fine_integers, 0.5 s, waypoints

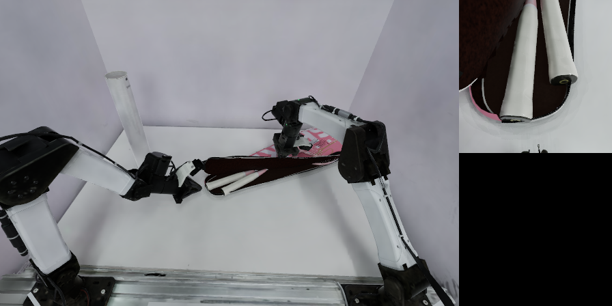R 471 -191 74, 15 5 -99, 97 21 16, 2. L 321 119 56, 42 -70 -58, -86 -51 0, 8. Camera -177 1 658, 75 1 -66, 3 -100 1
47106,-19118,7424,19136,23715,2078,182,32128,11945,5642,21280,-12152,10978,769

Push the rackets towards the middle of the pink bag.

47147,-19133,7473,19071,23735,2080,0,34512,10675,6399,20111,-11219,12659,820
